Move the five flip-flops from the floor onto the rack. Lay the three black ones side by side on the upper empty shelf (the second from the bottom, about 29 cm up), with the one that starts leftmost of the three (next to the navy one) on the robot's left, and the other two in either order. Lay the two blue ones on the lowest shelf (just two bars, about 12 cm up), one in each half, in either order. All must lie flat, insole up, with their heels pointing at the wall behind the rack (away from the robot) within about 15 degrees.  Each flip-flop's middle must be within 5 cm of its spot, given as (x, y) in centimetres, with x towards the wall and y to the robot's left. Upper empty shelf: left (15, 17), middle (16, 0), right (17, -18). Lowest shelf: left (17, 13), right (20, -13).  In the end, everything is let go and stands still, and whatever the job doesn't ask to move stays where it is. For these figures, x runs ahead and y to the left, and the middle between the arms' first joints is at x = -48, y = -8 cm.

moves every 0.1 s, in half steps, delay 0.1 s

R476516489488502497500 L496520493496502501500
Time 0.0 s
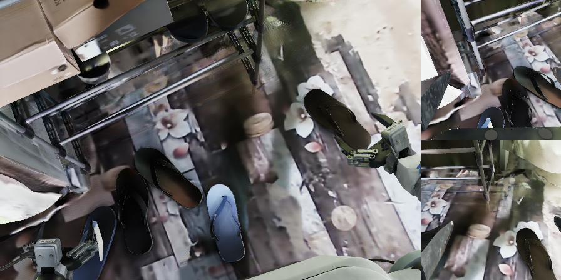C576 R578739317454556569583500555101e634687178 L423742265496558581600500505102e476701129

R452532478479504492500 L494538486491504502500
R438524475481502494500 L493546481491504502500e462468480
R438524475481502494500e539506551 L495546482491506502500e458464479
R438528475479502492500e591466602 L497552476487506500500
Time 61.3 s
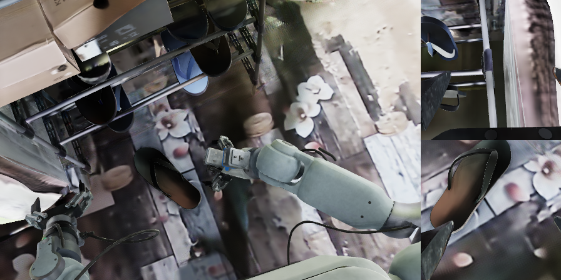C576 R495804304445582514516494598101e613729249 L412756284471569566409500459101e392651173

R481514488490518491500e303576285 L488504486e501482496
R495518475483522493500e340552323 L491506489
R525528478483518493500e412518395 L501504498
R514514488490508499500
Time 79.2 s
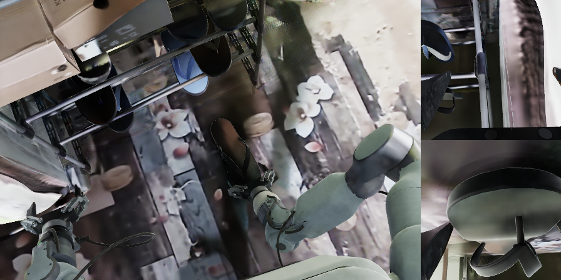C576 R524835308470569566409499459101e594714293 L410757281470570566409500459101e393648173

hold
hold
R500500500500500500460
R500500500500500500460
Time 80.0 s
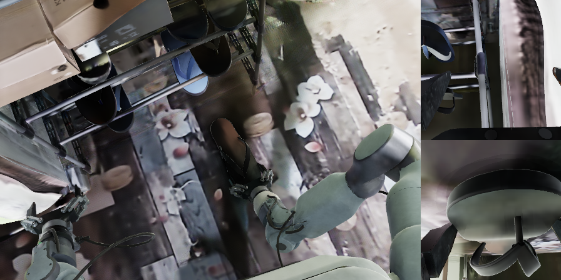C576 R524835308470569566409499459091e594714293 L410757281470570566409500459101e393648173

R496458501504500501490
R490416499506500502490
R471396493503496505490e543466517
R458394486501492504490e550470509
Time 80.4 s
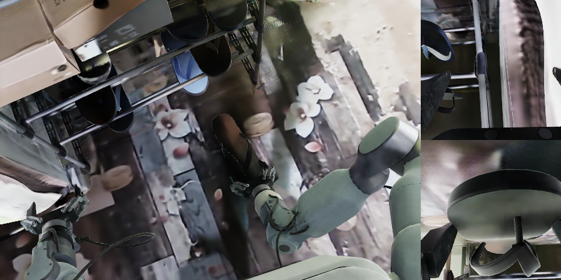C576 R524825309470567568409501458091e596710296 L410757281470570566409500459101e393648173

R460392486499494504490
R450390485499494504490
R447386490501494504490e527476506
R448388487501492504490e534482500
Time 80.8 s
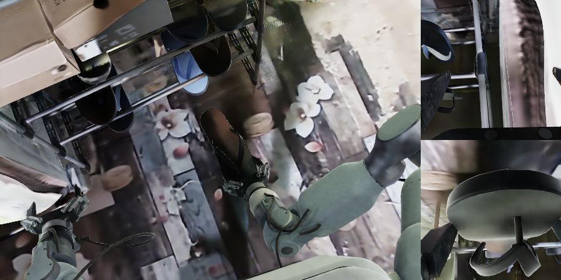C576 R515801308466566567412501453091e603703300 L410757281470570566409500459101e393648173

R456392485499494504490
R450390485498492506490
R450386491501492504490
R453386490501492504490e498482512
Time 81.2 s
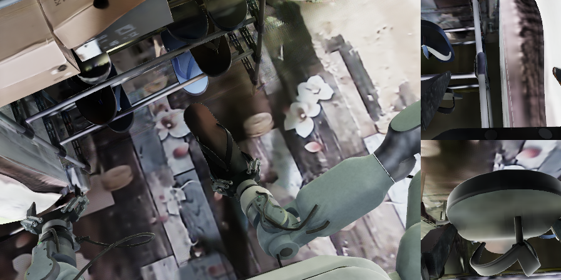C576 R509783306463566566413501450091e605699301 L410757281470570566409500459101e393648173

R446388492501492504490e493488510
R446392501501494504490
R440416518503498505490
R439440530
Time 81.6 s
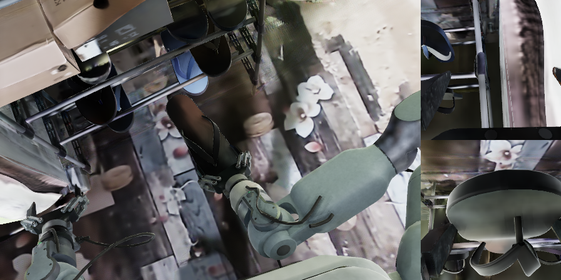C576 R499763306460565564415500447091e603695305 L410757281470570566409500459101e393648173

R443456537501502502490
R445470551501506502490
R446484557501506502490
R447492559502506501490
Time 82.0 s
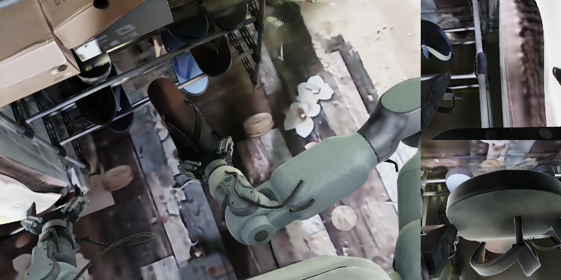C576 R489756314461565565414500449091e595693308 L410757281470570566409500459101e393648173

R466492538
R465492540501504502490
R460498549499506502490
R450492562501506502490
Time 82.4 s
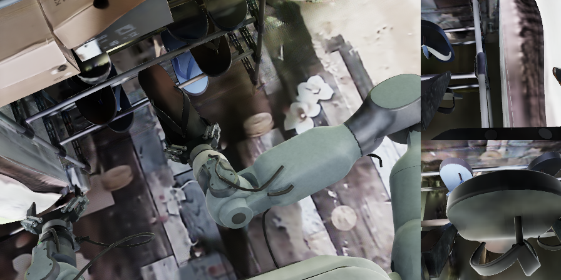C576 R482756323464565567412500452091e589693310 L410757281470570566409500459101e393648173

R469494541
R471494541502504501490
R464498552502504501490
R455492566501506502490
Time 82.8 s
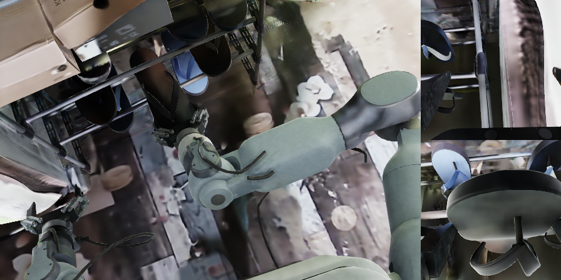C576 R475756332466565568411500455091e584692311 L410757281470570566409500459101e393648173

R474494545e473478513
R474494545e475474513
R468496553502500501490
R470496560502504501490
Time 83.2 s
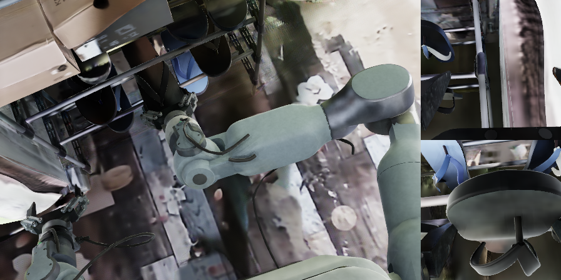C576 R469756344467565569410500457091e578689313 L410757281470570566409500459101e393648173

R476494545
R480504532498502499490
R482512524496500499490
R483512522496500499490
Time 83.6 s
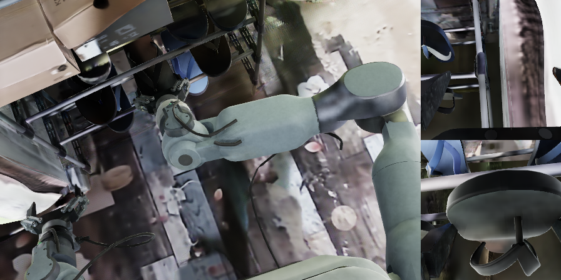C576 R465757351469566569409500459091e575688314 L410757281470570566409500459101e393648173

R488508519496502499490e482488505
R487504515e484488506
R488500513500500500490
R491506510
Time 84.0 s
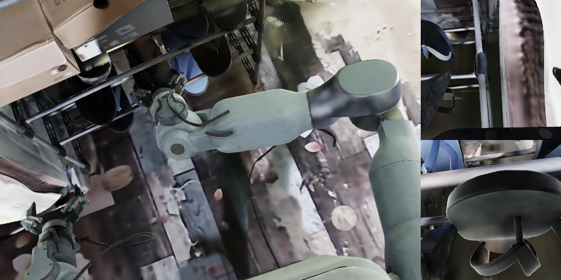C576 R464759354471568567408500460091e572687314 L410757281470570566409500459101e393648173

R489504509498498499490
R489506507496500499490
R489502507
R489496503
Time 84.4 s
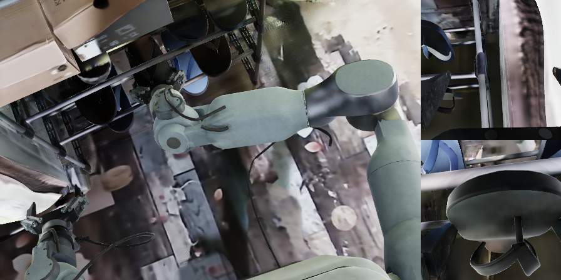C576 R463761356472569566408500461091e571687314 L410757281470570566409500459101e393648173

R494496500
R492496498
R492496498
R492496498
R493496496
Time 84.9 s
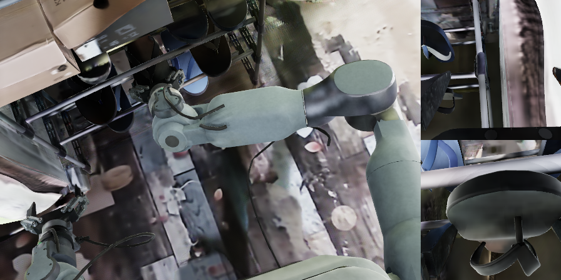C576 R463761357472569566408500461091e570687314 L410757281470570566409500459101e393648173

R494496498
R496496499
hold
hold
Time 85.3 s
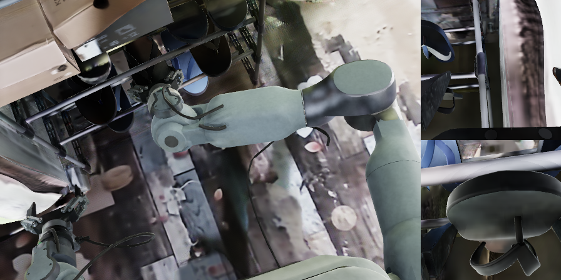C576 R462761357471569566408500461091e570687314 L410757281470570566409500459101e393648173

hold
R500500500500500500514
R500500500500500500512
R500500500500500500510
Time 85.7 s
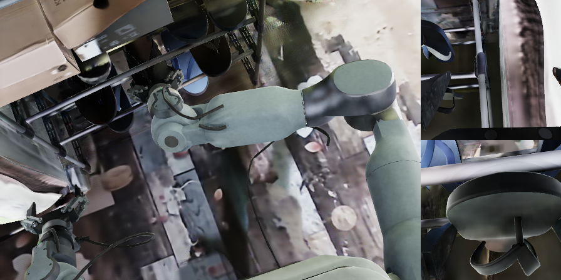C576 R462761357471569566408500460094e570687314 L410757281470570566409500459101e393648173

hold
hold
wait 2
R512490474
R524478449
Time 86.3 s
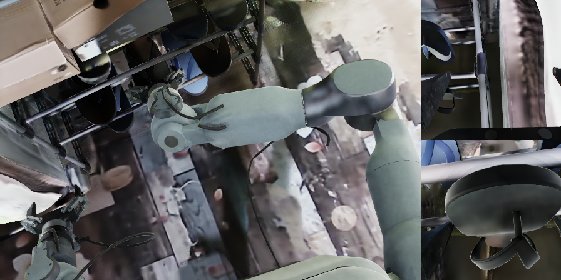C576 R462760356471569566408500461101e571686314 L410757281470570566409500459101e393648173

R526474441
R526484439
R528492435
R531500430e511486505
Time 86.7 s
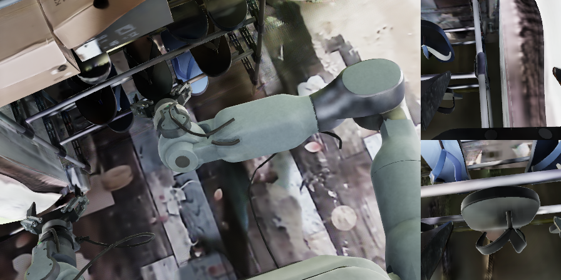C576 R467755345471569567408499461101e574686315 L410757281470570566409500459101e393648173

R523504451e504480507
R521498456
R528496448
R530500434
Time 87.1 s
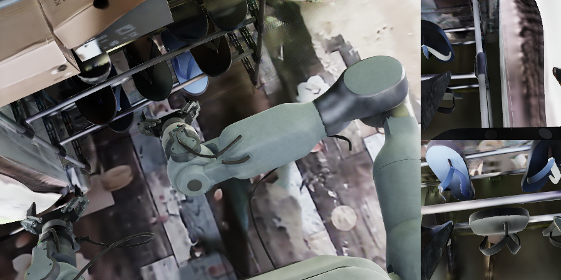C576 R471755334471569567408499461101e575684315 L410757281470570566409500459101e393648173

R523504451e496486505
R518504460e489478507
R514498467
R513500464
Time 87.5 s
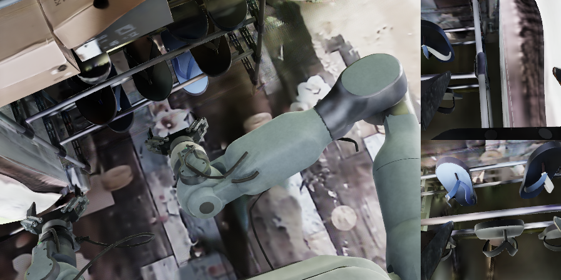C576 R476755324471569566408499461101e574682316 L410757281470570566409500459101e393648173

R510502472
R509504476e478466510
R507498483
R508498488
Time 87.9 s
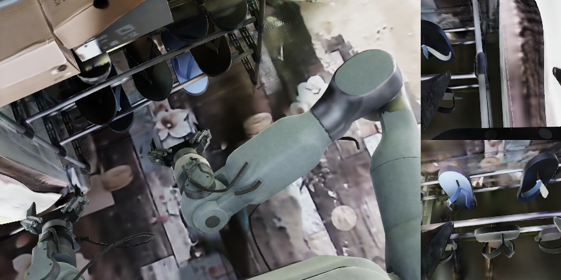C576 R477755318471569566408499461101e570678317 L410757281470570566409500459101e393648173

R508500488
R507500490
R507498490
R507500492
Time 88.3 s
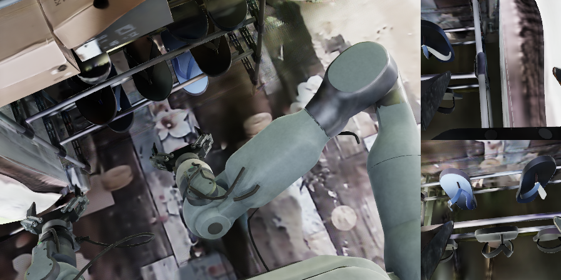C576 R478755315471569566408499460101e567674318 L410757281470570566409500459101e393648173

R503500497
hold
hold
hold
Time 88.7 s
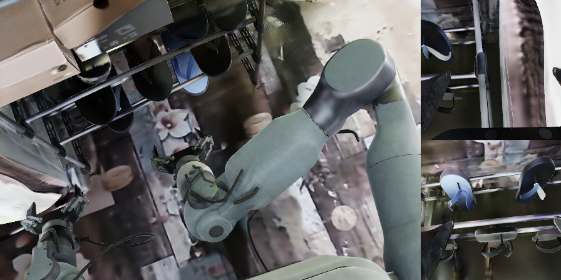C576 R479755314471569566408499460101e565672318 L410757281470570566409500459101e393648173

hold
hold
hold
hold
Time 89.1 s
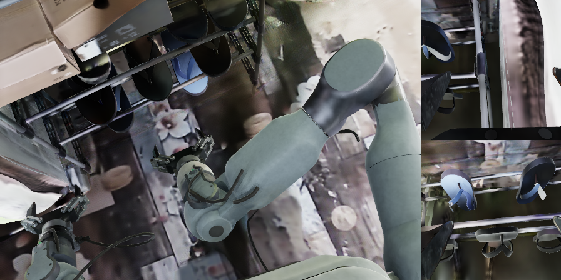C576 R479755315471569566408499460101e565672318 L410757281470570566409500459101e393648173

hold
hold
hold
hold
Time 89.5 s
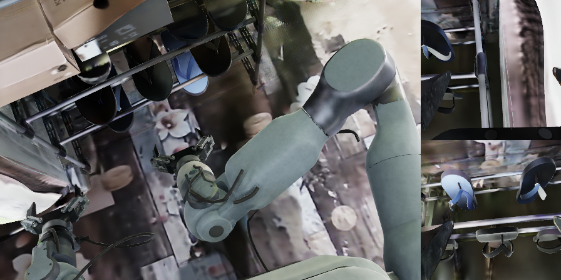C576 R479755315471569566408499460101e565672318 L410757281470570566409500459101e393648173

hold
hold
hold
hold
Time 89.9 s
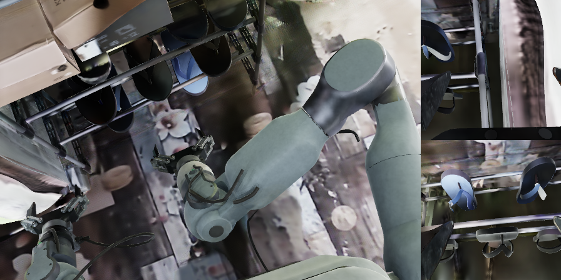C576 R479755315471569566408499460101e565672318 L410757281470570566409500459101e393648173

done
